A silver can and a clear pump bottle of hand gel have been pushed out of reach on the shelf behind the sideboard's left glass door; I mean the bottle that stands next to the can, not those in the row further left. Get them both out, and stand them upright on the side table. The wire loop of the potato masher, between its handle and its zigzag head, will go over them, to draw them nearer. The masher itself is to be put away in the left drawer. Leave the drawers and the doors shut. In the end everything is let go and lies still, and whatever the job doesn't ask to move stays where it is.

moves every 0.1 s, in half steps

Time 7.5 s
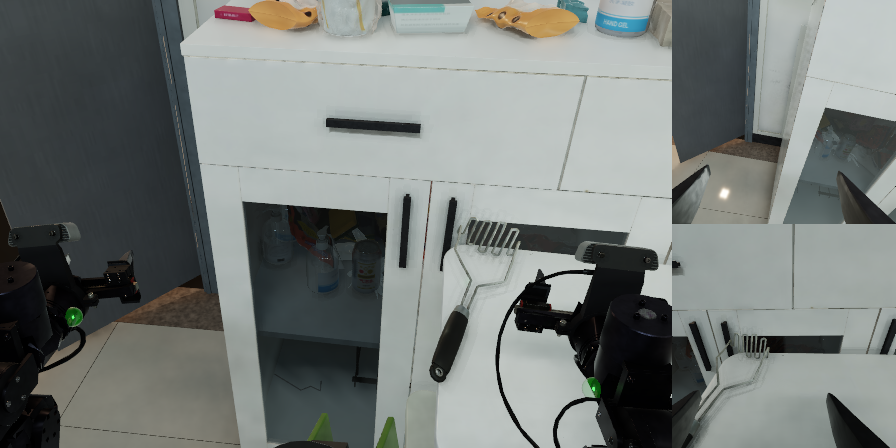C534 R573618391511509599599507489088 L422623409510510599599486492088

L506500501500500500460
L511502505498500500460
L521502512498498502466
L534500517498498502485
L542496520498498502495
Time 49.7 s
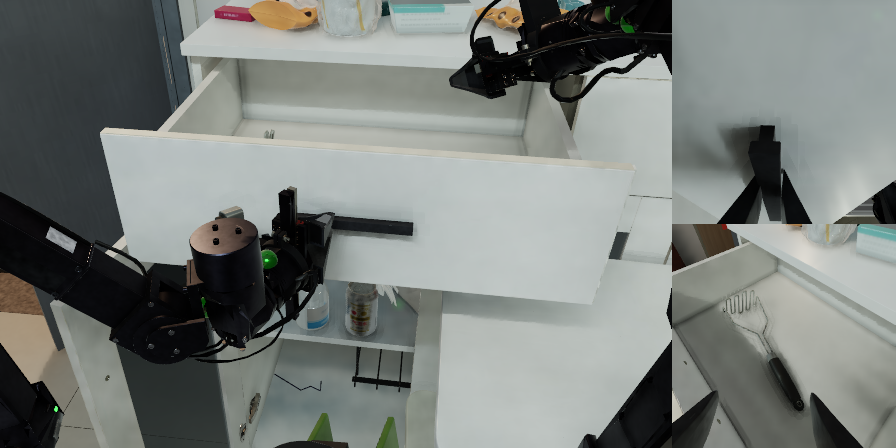C534 R539564413444551565579507561074 L499601399549501587502400500014

R549506467502528498523 L511500567
R572512454502542496506 L516500597
R592520440504554496500 L518500619
R604528437503560494500 L521500623
R606548441502558496500 L521502625
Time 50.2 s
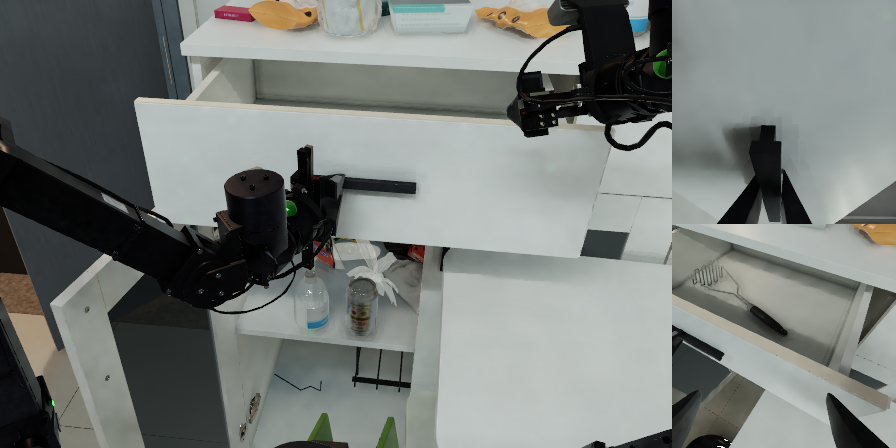C534 R559569400475551582596503527087 L503601425548501587502400501013

R601562445502554496500 L521502625
R588580459500546498500 L520502621
R577586468502538498500 L518504619
R562582478502528498500 L517504603
R549572485504520498500 L515504589
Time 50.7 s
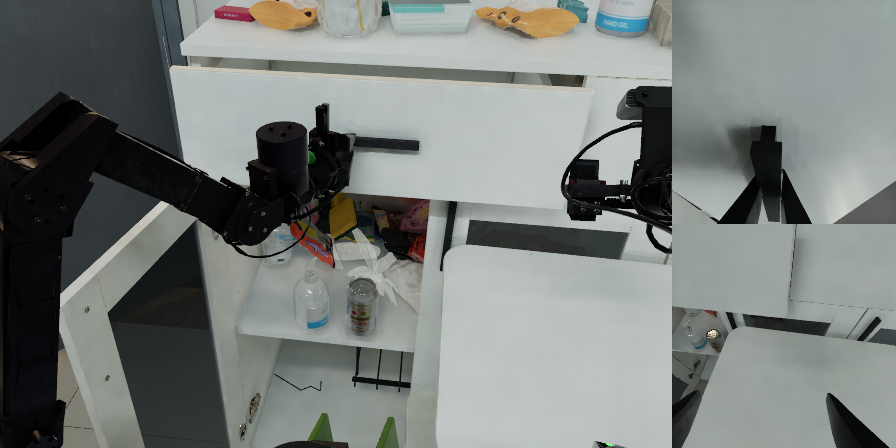C534 R579590390506552585600501492087 L508601454549501587501400501013

R533554491504512500500 L511506565
R525542493504510500500 L507506550
R516526498 L506506536
R510516499502502498500 L505506530
R502506502 L502506522
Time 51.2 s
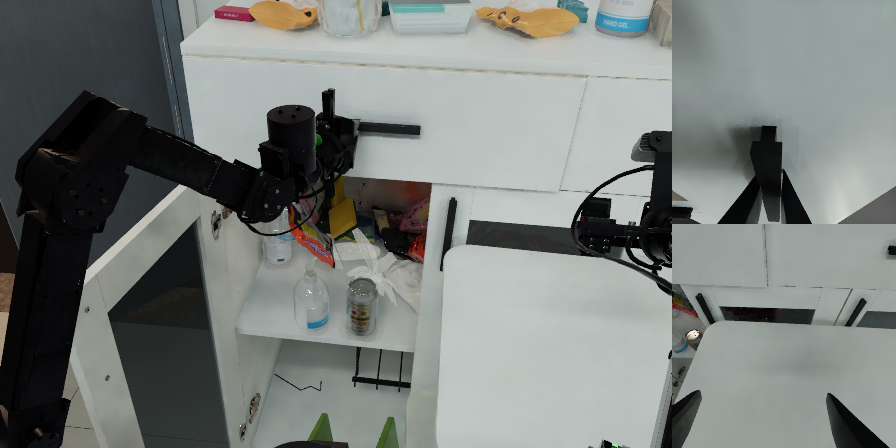C534 R584599388513551585599501484087 L510601465549501587501400501013

L502508516
L501508508
L500506504
L500506504
L498508504
L500506502
L500506502
L500508504
L500508504
L500506502
L500506502
L500506504
L500508504
L500506502
L500502502498500500537
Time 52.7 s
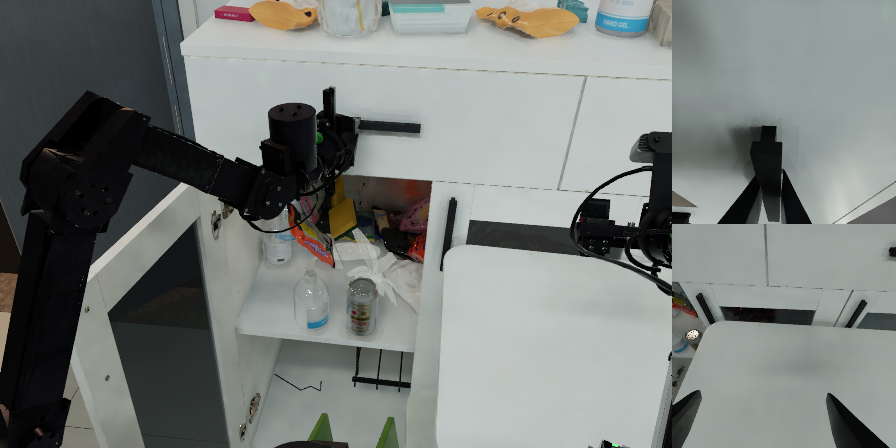C534 R584599388513551585599501485087 L510601466549500587500400500017

L500500502500500500537
L496506502498498502528
L494524505494498505508
L489534493493498507500
L484536484493498507500
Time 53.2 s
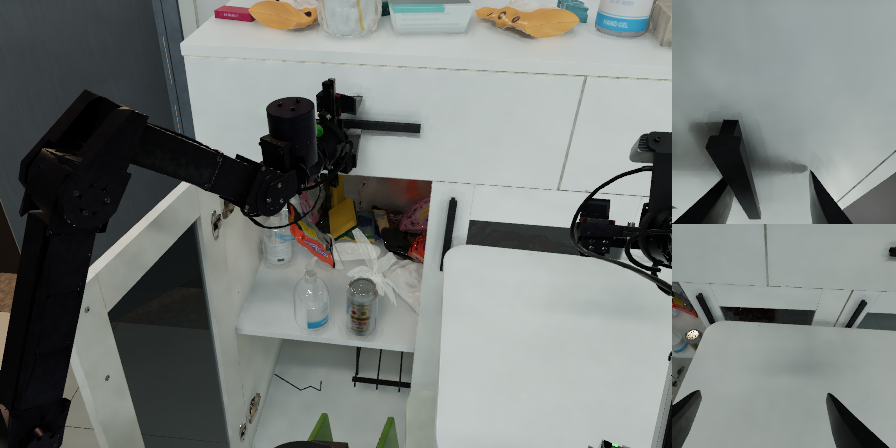C534 R584599388513551585599501485087 L510597466549495587497400496050

L469550453493500513538
L458562428492500521538
L460602440493506547524
L466638459493510571505
L465654475493512585500
